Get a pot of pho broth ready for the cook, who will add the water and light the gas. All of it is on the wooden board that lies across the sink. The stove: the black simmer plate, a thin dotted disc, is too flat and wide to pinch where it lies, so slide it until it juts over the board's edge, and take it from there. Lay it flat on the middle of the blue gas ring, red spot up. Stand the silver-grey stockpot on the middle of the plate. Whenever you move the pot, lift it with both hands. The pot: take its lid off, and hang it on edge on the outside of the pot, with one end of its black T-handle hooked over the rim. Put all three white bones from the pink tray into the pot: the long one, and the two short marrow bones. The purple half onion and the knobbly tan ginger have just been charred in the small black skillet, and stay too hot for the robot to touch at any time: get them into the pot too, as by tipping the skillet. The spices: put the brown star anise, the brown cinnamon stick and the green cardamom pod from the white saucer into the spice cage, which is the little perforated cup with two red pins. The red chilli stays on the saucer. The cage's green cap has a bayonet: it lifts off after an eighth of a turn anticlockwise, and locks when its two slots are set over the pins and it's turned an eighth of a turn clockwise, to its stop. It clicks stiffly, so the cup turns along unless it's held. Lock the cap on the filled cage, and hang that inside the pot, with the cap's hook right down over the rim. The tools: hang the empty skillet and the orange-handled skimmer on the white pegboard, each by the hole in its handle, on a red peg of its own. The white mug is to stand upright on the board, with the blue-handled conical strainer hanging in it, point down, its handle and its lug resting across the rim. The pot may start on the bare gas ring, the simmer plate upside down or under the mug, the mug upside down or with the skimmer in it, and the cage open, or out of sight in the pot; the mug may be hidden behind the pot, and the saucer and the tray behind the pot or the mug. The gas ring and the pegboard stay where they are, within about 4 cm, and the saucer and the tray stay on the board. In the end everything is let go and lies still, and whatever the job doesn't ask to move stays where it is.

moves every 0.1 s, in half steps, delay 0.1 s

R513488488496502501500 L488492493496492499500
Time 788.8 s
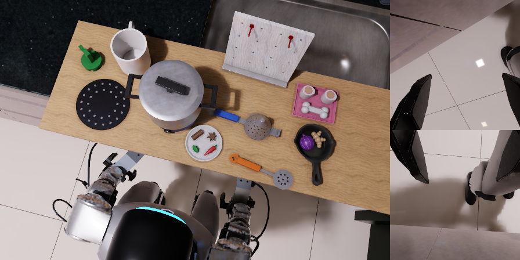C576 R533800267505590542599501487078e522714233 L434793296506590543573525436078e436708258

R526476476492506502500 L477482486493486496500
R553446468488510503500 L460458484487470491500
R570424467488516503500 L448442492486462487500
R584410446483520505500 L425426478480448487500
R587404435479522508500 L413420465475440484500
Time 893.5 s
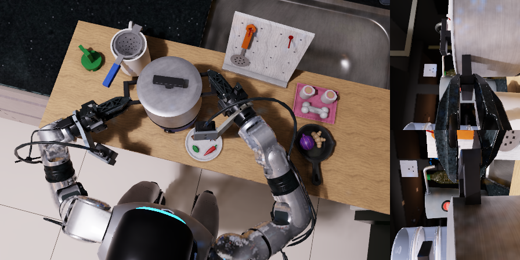C576 R504670328441505580497400504014e550685251 L462669311590496544504600500014e420702259

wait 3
R500508500493500498490 L501504502497498505490
R502512499489500497490 L499506504494498508490
R502512499491500496524 L499506504496498507523
R499512498493498498524 L499508502498498507523
R499504498496498499517 L497510505495496506518
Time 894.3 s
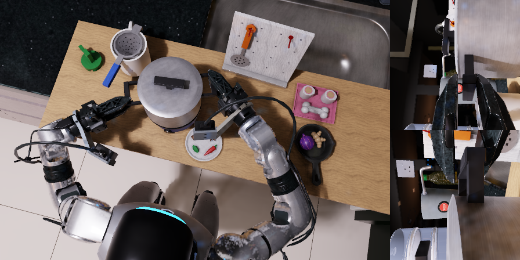C576 R504672328441509581495400507034e550685252 L462668310590495543504600502034e419701259

L494516508494494508500
L495516510492494509500
L493518510492494509500
L493518510492494509500
R524498491 L470520498492496509500
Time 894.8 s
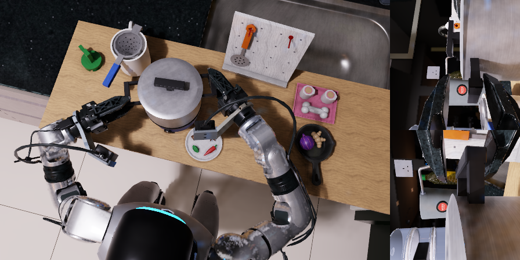C576 R504672328441509580495400508036e551685250 L462668310590495543504600502036e418701258

R549498482 L446520486492496509500
R566494477499502504500 L430518481489496505500
R568486474500502508500 L427512477488496503500
R571476473497510526500 L443494491463504496500
R580466468493518542500 L458478506440510488500
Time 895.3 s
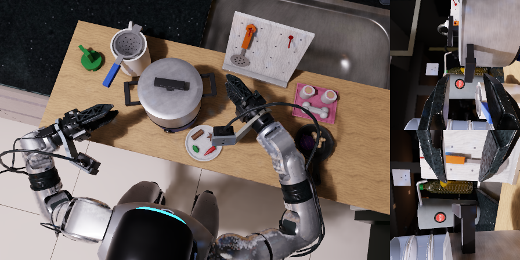C576 R517672323443510582499401511036e555683242 L451667305591497541505600497036e412696255

R597452462490530559500 L490466530420518483500
R608440456491536569500 L509468545411520482500
R609440454488542574500 L527476557407522489500
R607448452486544573500 L534482561408522498500
R603456452486544573500 L533494555412520507500
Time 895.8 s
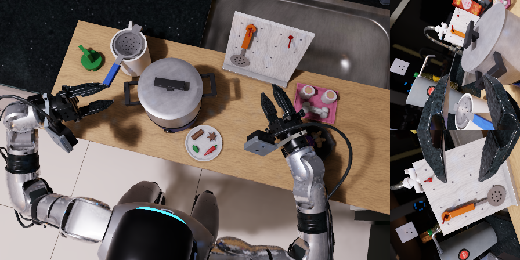C576 R538666315464499593544412516036e558682229 L454658313597503525511585448036e405682262

R600458450488544574500e495502454 L528508548417518514500
R600464448490542574500e492508467 L521516538425516520505
R601466448490542574500 L519520530431514526505
R603476445493540575500 L514520521436510531500e530440546
R603480445496538578500 L513522515438508537500e535442542
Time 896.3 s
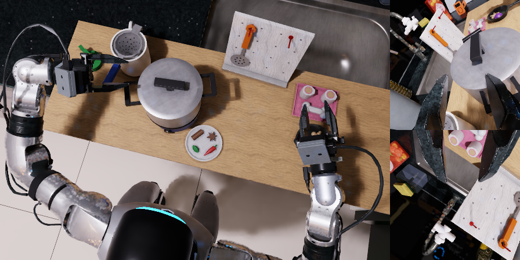C576 R560658305498496600587451500036e557682220 L464655321598519504494549413041e410668277

R598486449500534571500 L505526509445504535500
R591490453501530562500 L502522506457502531500
R572492462503522545500 L499524502464498527500
R560494468501516533500 L498520499469498523500
R536500481499510517500 L500518494471498521500
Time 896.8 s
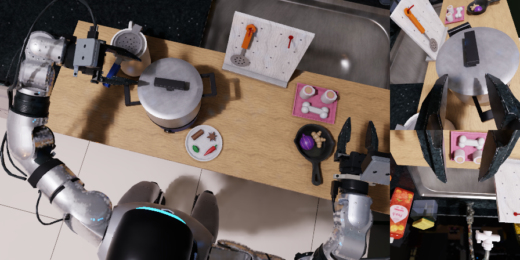C576 R578654295521499598598495479036e557682220 L468657322592538491483520404041e416656284

R518502491498506507500 L500512494473498522500
R506504498 L510518491473496522500
L514520490475496522500
L508522493479496514500
R502504499 L501506496490498507500
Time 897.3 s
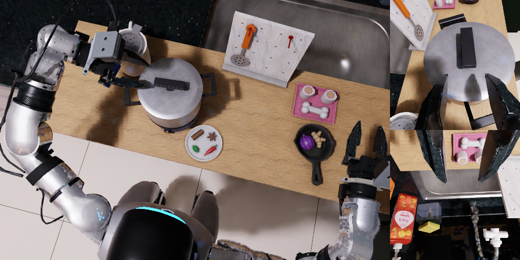C576 R581654293524499597597501476036e557681220 L472660321586549486482502402041e419649284

R502504499 L491498498
R502504499 L491494498
R502504499 L491494498
R502504499 L492494500
L491494498
